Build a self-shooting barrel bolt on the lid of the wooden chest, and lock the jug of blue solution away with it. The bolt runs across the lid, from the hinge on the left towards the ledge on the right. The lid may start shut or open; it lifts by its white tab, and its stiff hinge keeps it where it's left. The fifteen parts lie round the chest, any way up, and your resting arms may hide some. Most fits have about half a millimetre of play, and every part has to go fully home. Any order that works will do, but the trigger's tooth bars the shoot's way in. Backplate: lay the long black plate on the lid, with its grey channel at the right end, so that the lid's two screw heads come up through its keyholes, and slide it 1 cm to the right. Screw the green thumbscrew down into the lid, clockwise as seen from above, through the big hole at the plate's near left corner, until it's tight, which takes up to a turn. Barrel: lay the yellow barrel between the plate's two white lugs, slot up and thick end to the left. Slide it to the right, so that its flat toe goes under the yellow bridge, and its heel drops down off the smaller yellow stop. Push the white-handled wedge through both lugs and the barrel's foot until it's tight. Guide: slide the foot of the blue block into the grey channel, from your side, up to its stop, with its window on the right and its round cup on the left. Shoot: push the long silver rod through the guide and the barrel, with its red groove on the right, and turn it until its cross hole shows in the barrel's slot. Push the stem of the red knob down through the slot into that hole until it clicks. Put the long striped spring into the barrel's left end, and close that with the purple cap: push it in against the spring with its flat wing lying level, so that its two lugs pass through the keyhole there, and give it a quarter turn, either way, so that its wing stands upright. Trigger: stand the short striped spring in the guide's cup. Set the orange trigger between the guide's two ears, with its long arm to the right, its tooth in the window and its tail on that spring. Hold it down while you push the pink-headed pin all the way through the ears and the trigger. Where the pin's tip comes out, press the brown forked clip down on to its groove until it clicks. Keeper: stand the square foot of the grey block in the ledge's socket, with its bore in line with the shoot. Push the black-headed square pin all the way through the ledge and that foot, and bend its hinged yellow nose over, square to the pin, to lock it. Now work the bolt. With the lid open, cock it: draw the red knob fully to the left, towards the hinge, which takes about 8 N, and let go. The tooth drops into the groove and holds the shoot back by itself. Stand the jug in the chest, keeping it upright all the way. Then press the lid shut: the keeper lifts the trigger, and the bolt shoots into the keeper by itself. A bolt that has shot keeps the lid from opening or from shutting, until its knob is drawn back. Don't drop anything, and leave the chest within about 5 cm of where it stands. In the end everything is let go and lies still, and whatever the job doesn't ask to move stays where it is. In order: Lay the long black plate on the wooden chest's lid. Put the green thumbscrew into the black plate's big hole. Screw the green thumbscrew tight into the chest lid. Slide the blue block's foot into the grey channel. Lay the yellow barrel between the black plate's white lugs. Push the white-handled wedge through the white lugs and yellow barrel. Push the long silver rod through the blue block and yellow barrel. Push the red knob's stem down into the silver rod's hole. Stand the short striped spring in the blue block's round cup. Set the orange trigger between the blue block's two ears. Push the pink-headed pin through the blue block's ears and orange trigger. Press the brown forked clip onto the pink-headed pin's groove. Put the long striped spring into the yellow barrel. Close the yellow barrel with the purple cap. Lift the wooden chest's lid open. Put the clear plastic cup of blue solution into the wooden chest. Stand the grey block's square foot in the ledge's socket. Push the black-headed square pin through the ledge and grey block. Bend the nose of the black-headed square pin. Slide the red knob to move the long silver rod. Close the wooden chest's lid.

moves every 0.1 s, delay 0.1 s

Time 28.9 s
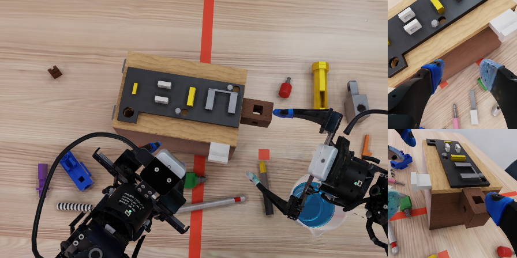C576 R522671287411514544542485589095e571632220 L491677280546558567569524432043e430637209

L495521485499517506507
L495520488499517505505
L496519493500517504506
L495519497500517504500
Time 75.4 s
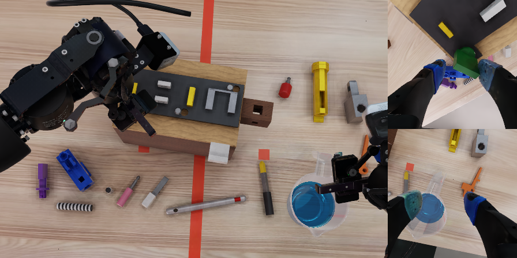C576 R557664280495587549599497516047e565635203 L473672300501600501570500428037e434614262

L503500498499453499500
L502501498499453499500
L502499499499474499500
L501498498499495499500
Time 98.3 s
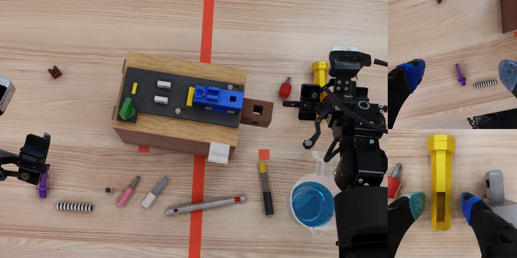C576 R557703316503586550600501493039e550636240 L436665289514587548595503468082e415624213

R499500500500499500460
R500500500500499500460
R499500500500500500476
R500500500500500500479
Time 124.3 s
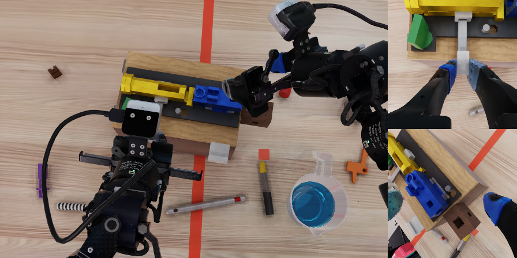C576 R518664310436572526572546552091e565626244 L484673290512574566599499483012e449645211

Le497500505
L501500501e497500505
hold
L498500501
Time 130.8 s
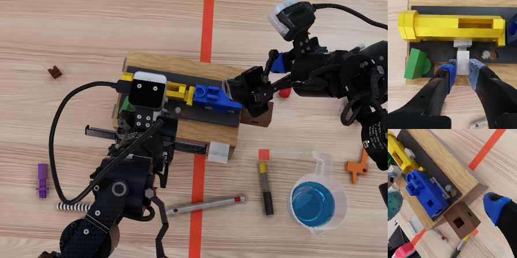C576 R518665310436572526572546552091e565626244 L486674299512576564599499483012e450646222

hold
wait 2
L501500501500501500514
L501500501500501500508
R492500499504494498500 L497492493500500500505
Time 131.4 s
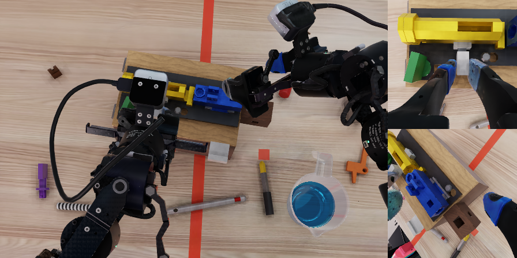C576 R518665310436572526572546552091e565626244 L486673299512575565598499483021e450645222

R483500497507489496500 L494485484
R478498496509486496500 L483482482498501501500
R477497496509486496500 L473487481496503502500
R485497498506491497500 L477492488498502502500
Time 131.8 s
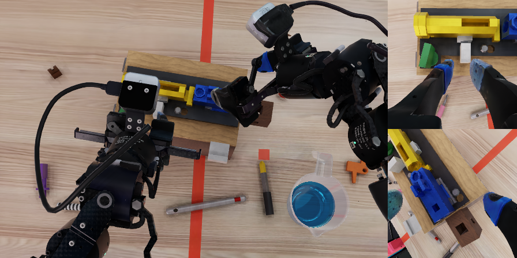C576 R512666308437575522565535567091e563626246 L481666294514576564598499481020e446645220

R486497498505492498495 L474499491497502502507
R486498498507490497495 L468503492495503502507
R484498498507490498500 L462502495496502503505
R484497498506490498494 L463503494495502504512
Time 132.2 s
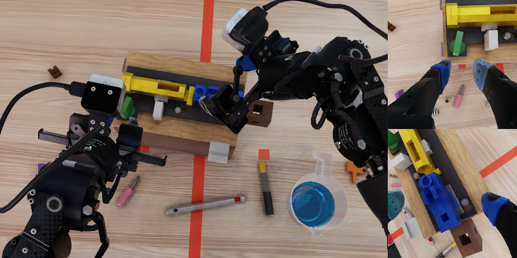C576 R507666307438576520558527577087e561626247 L470665293515579560597499477026e438642218

R484498497506490497494 L461504494495502504511
R485498497506490497500 L463504495495502503506
R484497497507490497494 L462504494495502504511e472482493
R484497497507489497494 L460503493495502504510e471479493
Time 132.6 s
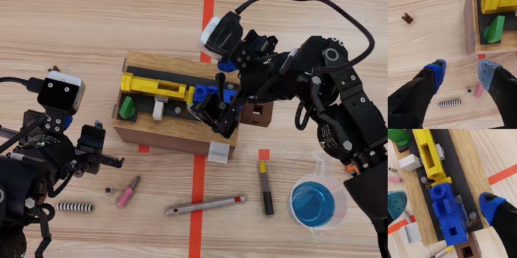C576 R502666306440578517548518586079e559626249 L457665292515582555596500473042e429637216

R484497496506489498500 L460503493495502504505
R485498497506490497495 L461502493495502504500
R485498497507490497495e498492509 L462502493495503503500
R485498497506491498500e499490510 L463502494495502503500
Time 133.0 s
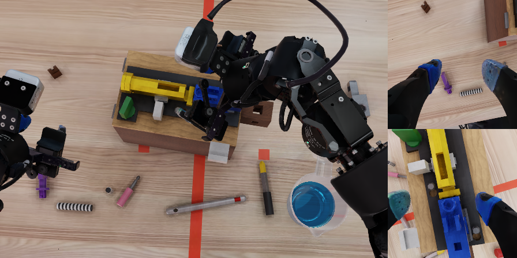C576 R495666304441579515535509593071e557625251 L443665290515585550595502468046e421631214

R493498500504494498500 L476502495496500503500
R491498500505493497500 L490502497e491490499
R485499497507489496500 L498502497e493492499
R485498496505491498500 L499503496
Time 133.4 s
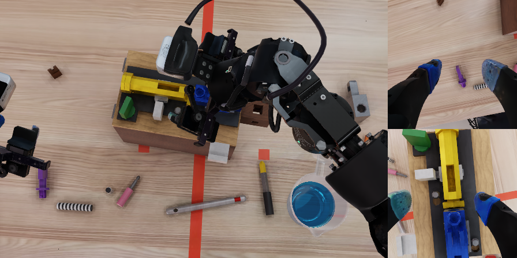C576 R491666303444581514524501597071e556623254 L437664290513587548595504468046e418627214

R488501499503495500500e497492508 L500503496
R491505501503497499500e497491508 L500503497
R494505502503497498500 L500502498
R494503502
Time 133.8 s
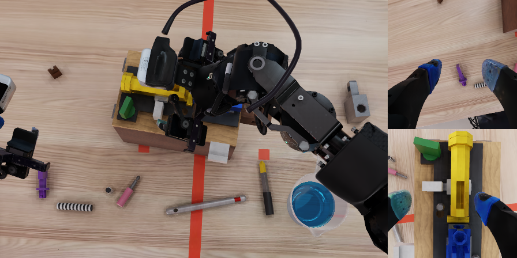C576 R487668303444582513518497598071e554621256 L436665289513587547595504468046e417627213

R495504502
R495506501
R494506500
R494506500 Le496495500
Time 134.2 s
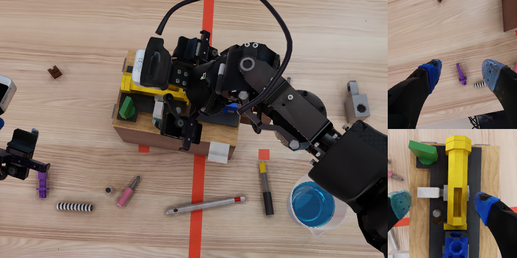C576 R486670304444582514518496598071e552621257 L436665289513587547595504468046e417626213

R496503500 Le496495500
R498501499
hold
hold
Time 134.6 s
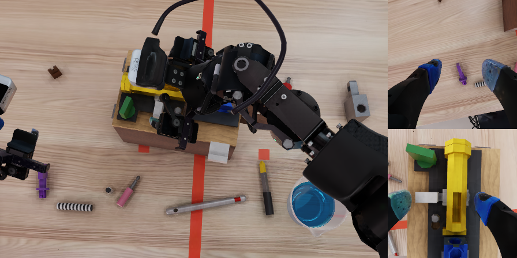C576 R485670304444582514518495598071e551621257 L436665289512587547595504468046e416625213

R500501499499500500489
R500501499499500500489
R500500499500500500494
hold
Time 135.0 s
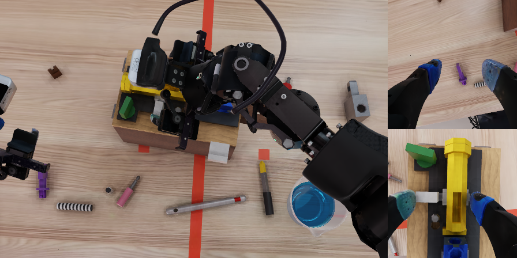C576 R485670304444582514518496598060e551621257 L436665289513587547595504468046e416625213

hold
hold
R500501500500500500494
R500500500500500500494
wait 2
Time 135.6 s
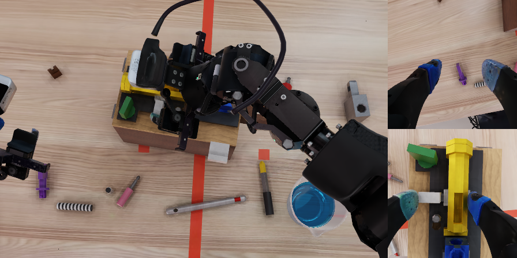C576 R485671304444582514518496598055e551621257 L436665289513587547595504468046e416625213

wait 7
R500500500500500500493
R500500500500500500493
R500500500500500500495
R500500501500500500495
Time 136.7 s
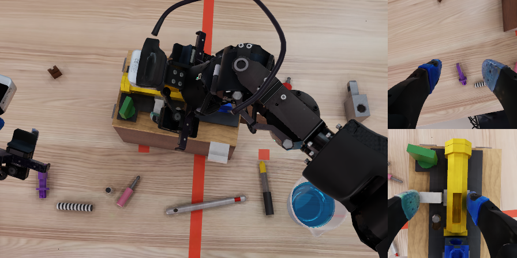C576 R485670304444581514518496598053e551621257 L436665289513587547595504468046e416625213

R500500500500500500495
R500500500500500500504
hold
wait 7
R500500500500500500516
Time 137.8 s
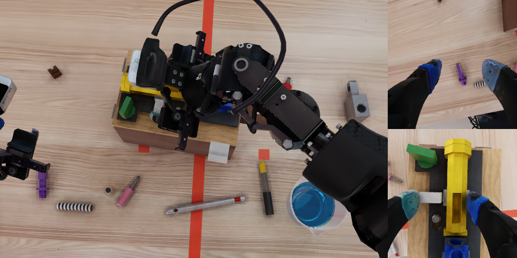C576 R485670304444581514518496598052e551621257 L436665289513587547595504468046e416625213

R500500500500500500516
R507491498500500500510
R514482496
R523480493501501499500
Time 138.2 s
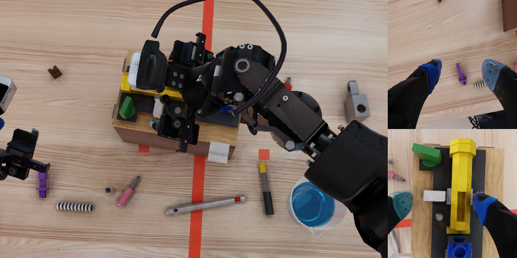C576 R486668302444582512517497599067e554621256 L436665289513587547595504468046e416625213

R529481491503502498500
R531486485503501498500
R532491480503500498500
R528497481
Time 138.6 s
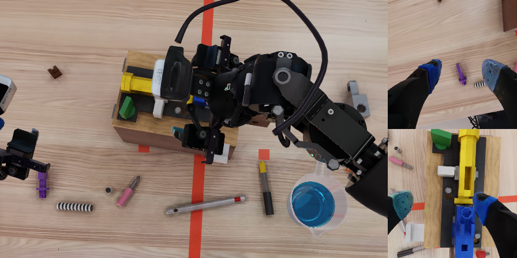C576 R496661296445582515515492598067e565619251 L436665289513587547595504468046e416625213

R528504481501500498491
R531509480501500498491e527491479
R531511480500500498495e526490478
R532518484499500497493
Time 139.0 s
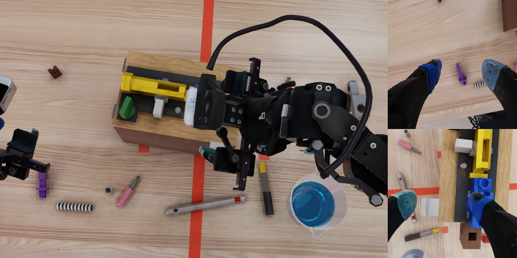C576 R506662288446582516515490598059e574617244 L436665289513587547595504468046e416625213

R530524486498500498493
R528527486497500498500
R524530484497500497492
R520532483497499497493
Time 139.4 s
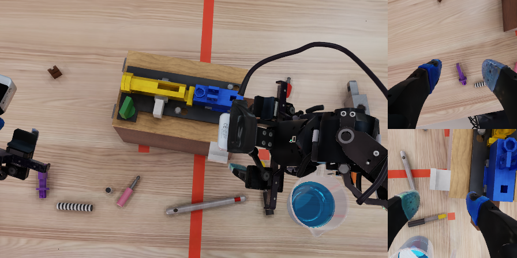C576 R515671284447583515513490599049e579616237 L436665289513587547595504468046e416625213

R515531482496499498500
R507531480496498498493
R500531478496496498493
R496528477496496499500
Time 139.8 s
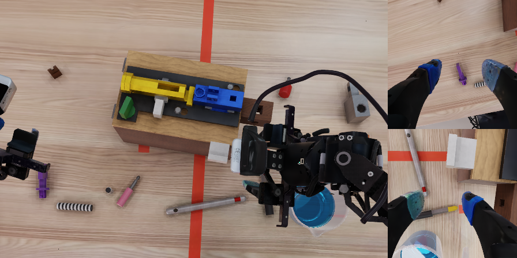C576 R519683277449586510508494599040e579617234 L436665289513587547595504468046e416625213

R494517485498497500500
R497515489498498500500
R498515491498498500500
R499516490497498500500
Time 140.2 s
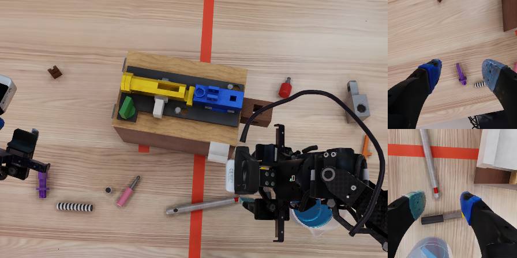C576 R518690272450586505505496600039e578620234 L436665289513587547595504468046e416625213

R498512491498498500500
R499510493498498500500
R498509493
R499508494499499500500e496507496
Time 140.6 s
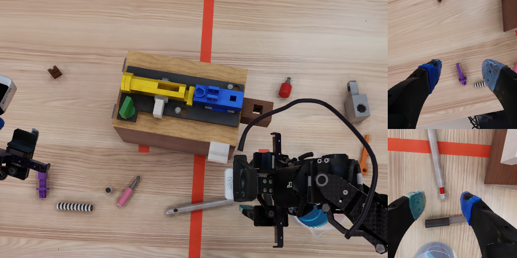C576 R518694270450586503502498600039e576622234 L436665289513587547595504468046e416625213

R498508494498498500500e496507496
R498507495
R498506496
R498504497
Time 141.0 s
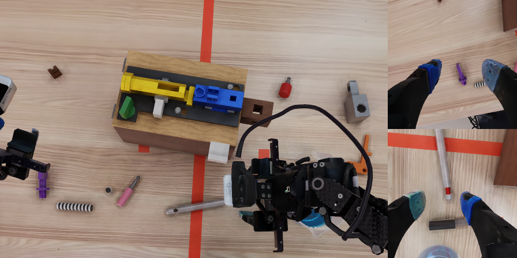C576 R518696267450587500500500600039e575623233 L436665289513587547595504468046e416625213

R499502498
hold
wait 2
R495507500500500500494
R491513501500500500494
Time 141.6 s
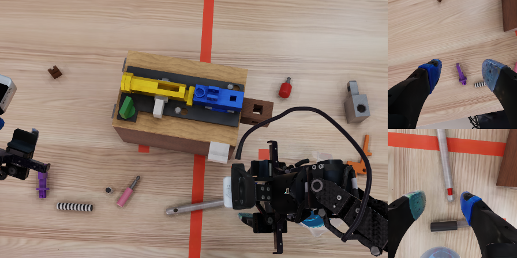C576 R517698268450587500500500600037e574624233 L436665289513587547595504468046e416625213

R488516501500500501495
R487517499
R488517499
R489518498
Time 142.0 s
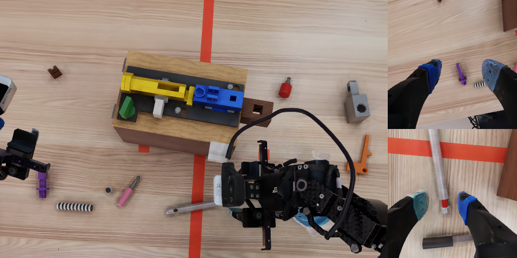C576 R513704269449586501501499600032e570627235 L436665289513587547595504468046e416625213

R493511497
R496504497
R500501498500500500467
R500501499500500499467
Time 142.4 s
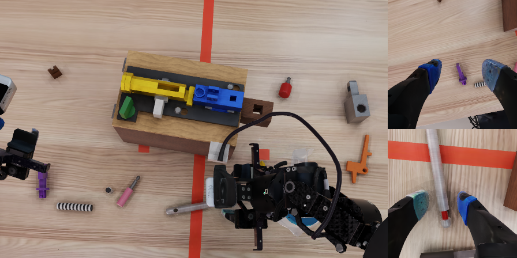C576 R511706268449586500501500600018e568629235 L436665289513587547595504468046e416625213

R500501499500500499482
R501501498500500499489
R501501499500500499489
R501501499500500499489
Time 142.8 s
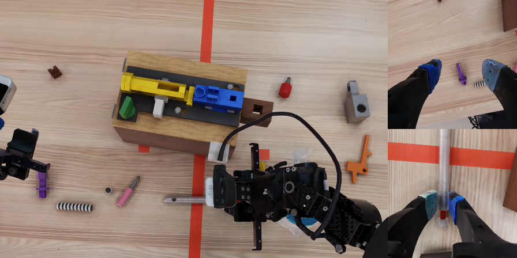C576 R511706269449586501501500600012e568629235 L436665289513587547595504468046e416625213

R502493499
R502485499
R502480501
R501479503
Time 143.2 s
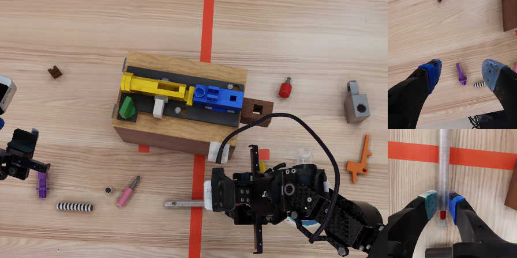C576 R512703267451587500500500600012e570628235 L436665289513587547595504468046e416625213

R500486504
R500493505
R500496505
R500496505
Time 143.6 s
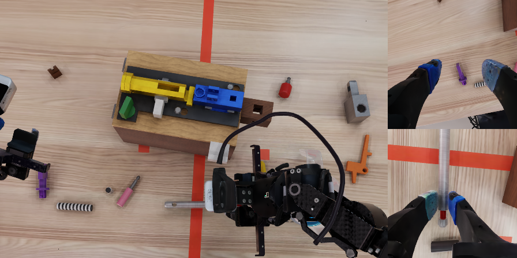C576 R512701266451587499500501600012e571627234 L436665289513587547595504468046e416625213

R500495505
R500496505
R499497504
R500498502
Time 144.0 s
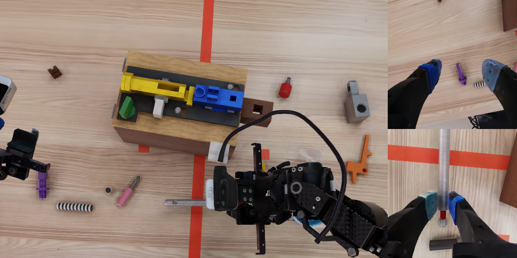C576 R512700267451587500500500600012e571627234 L436665289513587547595504468046e416625213

R500498501
hold
hold
hold
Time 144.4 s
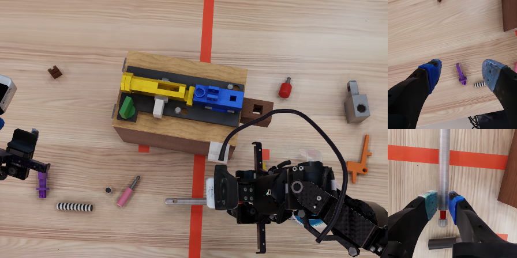C576 R512699267451587500500500600012e573625233 L436665289513587547595504468046e416625213

R507478506503501501490
R515457512506503502490
R525448517509504501490
R530450514509504500490
R535457517510504500490
